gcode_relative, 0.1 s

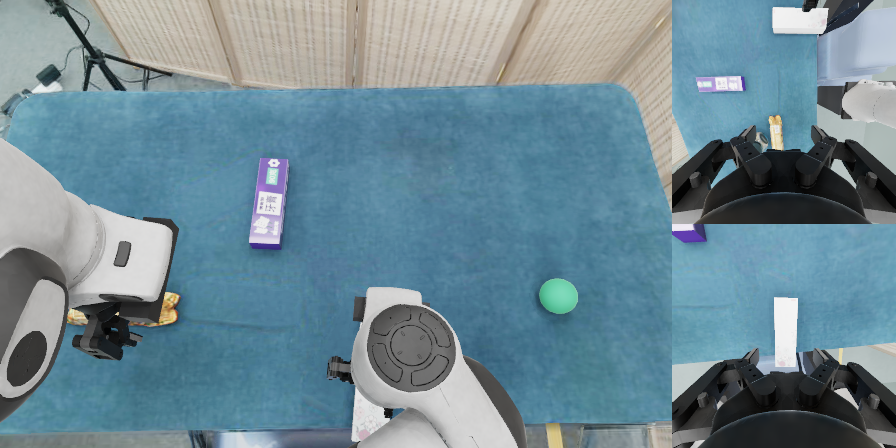R 271 -51 152, 0 -1 -100, -4 -100 1, 85. L 332 246 313, 1 2 -100, -100 2 -1, 85. Camera 220 5 843, 38 3 -92, 5 -100 -1

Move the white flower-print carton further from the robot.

T1 G91 G1 X-0.1 Y0.1 Z-1.6
